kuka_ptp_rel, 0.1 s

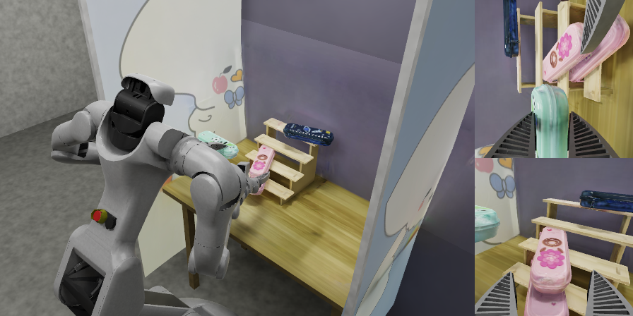R joints -61 3 -30 -97 -12 -18 -7, 589 95 160, 89 34 -31, 39 -92 11, 105. L joints 67 61 29 -130 42 45 -5, 564 251 215, 93 -6 -35, -35 3 -93, 47. Base. Camera -564 -753 1215, 64 52 -56, 63 -77 0

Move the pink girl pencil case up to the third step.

R: PTP_REL {A1 0.38, A2 0.85, A3 0.40, A4 1.96, A5 0.81, A6 0.95, A7 -0.17}
R: GRIP(107.1)
L: GRIP(36.3)
